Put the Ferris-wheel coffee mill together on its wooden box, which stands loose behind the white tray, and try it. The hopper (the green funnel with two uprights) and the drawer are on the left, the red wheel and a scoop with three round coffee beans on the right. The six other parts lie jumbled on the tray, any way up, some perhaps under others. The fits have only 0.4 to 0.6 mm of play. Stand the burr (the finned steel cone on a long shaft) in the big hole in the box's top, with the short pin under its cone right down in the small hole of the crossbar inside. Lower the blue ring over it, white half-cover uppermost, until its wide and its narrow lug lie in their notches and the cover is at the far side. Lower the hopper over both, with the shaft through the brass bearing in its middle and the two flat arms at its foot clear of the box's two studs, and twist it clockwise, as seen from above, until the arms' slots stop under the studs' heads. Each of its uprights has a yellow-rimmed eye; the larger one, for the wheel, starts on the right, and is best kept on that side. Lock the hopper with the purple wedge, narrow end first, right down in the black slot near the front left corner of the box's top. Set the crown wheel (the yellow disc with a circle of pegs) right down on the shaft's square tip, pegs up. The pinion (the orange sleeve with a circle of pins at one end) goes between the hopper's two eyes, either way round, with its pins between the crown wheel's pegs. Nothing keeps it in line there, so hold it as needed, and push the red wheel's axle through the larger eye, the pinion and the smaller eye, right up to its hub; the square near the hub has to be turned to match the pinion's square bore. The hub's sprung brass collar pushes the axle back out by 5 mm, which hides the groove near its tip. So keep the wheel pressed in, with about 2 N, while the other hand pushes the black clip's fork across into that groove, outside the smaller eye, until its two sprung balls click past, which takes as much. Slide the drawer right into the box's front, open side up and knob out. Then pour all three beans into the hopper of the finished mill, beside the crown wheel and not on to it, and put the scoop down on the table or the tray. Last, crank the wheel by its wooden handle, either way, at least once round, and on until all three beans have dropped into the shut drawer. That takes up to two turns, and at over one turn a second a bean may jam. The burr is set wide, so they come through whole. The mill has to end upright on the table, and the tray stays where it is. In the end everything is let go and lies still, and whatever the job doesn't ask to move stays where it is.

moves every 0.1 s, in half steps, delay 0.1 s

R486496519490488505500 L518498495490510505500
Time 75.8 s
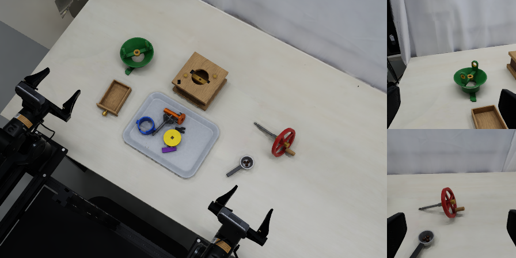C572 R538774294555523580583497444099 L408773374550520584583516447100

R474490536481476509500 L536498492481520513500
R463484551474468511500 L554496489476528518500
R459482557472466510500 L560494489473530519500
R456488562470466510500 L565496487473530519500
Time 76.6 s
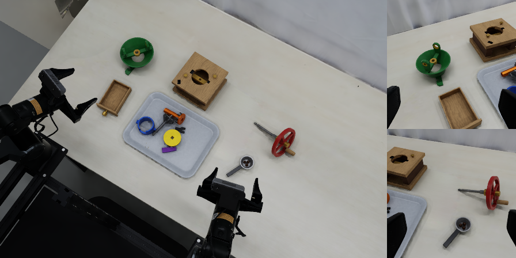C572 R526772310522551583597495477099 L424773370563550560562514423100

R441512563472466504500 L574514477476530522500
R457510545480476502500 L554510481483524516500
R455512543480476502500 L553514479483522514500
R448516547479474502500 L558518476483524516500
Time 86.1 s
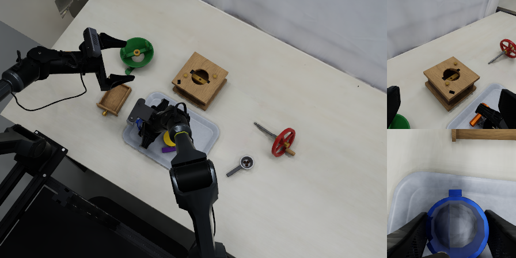C572 R459816357454587519539500592054 L455760384588541525527499404100

R498462506
R498476506
R500484506
R500486506
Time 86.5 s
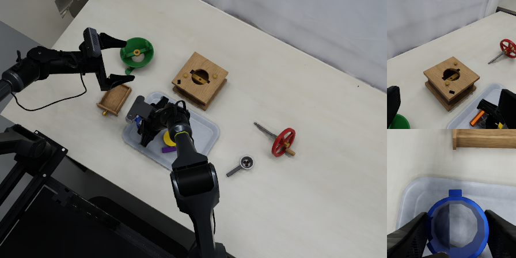C572 R459812357454587519539501592054 L455760384588541525527499404100

R498486506
R500486506
R500488506
R501492504
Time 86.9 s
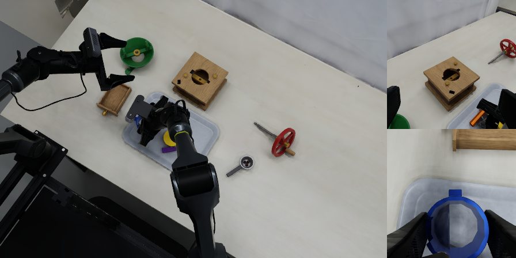C572 R459811358454587519538500592054 L455760384588541525527499404100

R501496503
hold
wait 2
R525484508502510494490
R550468513503518490490
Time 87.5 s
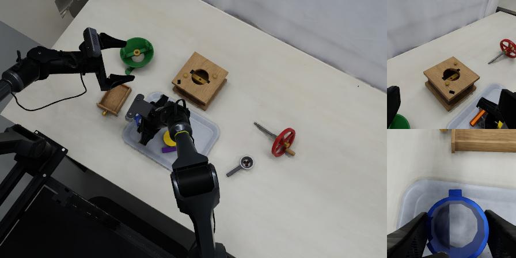C572 R459810358454587519539500592054 L455760384588541525527499404100

R570458517506526487490
R577456515507528485490 L500502500
R578458512507530485490 L502504501497500501500
R577462509506530487490 L502506501
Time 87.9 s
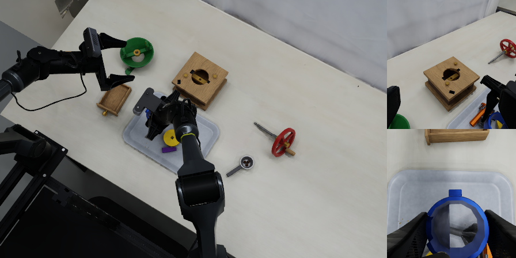C572 R470802361463589528550494586054 L455761384588541525527499404100

R577462509508530488490 L507520498491498503491
R577460509510530488490 L510534495485496508491
R574458510510530488490 L513544491480496511495
R577462513514532490490 L517562486474494515489
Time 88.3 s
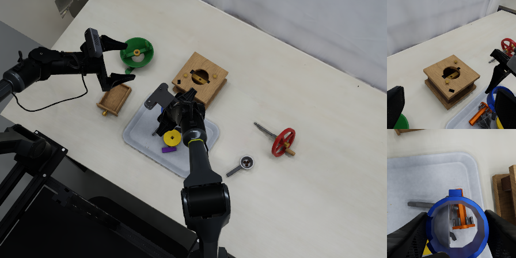C572 R482795362474590536563487577054 L455762384587543525529497404091

R581468515516534490490 L520578481473492521489
R567478512515528492490 L518574483475492520495
R569488513517528493490 L516578482475488521489
R573494514519530493490 L517582478474488523489
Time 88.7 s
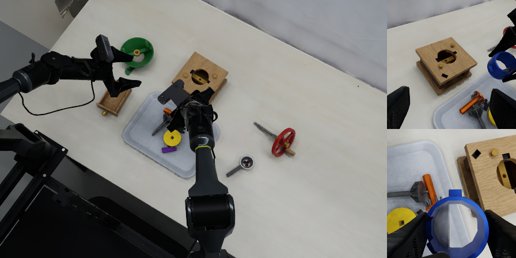C572 R494789364486588545574479564053 L458772381582553522534487407078

R565498514519526493490 L515574479479488521494
R563496513522526496490 L512576474481488521489
R564494511524526497490 L511580470482486524489
R559492512524524497490 L511578472482486524494
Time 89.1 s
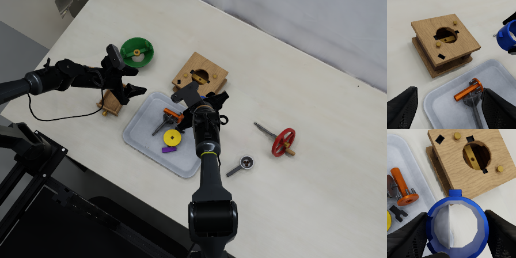C572 R505789365497585553582471550053 L461783377574564521542481411062

R556490509527522500490 L509580469487484523488
R553488506529518503490 L511582466490482524489
R551488503529518503490 L509580465495482524495
R544484499532516506490 L512578460498478520489
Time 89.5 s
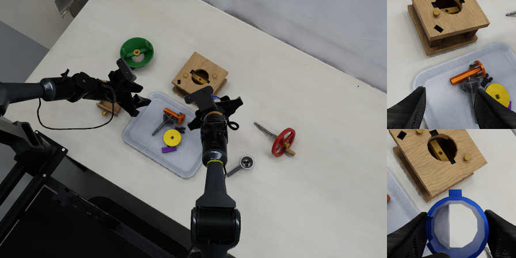C572 R515788365506578563588466534053 L463795371563574521551480417049

R537482495532514510490 L514576456504480516489
R529482494532510512490 L513568458505480512495
R516482488533506516490 L517560451510482503489
R507484479533504523490 L523552444515486498490
